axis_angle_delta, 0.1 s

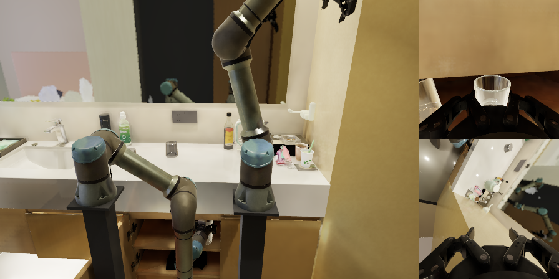R 276 -603 1254, 70 -11 -71, 63 55 54, 88. L 440 -102 132, 97 -17 -17, -17 -99 0, 71. Camera -884 -186 1156, 94 5 -35, 5 -100 0

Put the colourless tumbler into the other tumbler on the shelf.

right position: 0.0 0.0 0.0; rotation: -0.55 -0.36 0.76 0.1
left position: 0.0 0.1 -1.0; rotation: 0.54 0.54 -0.65 0.2; gripper: 5.0
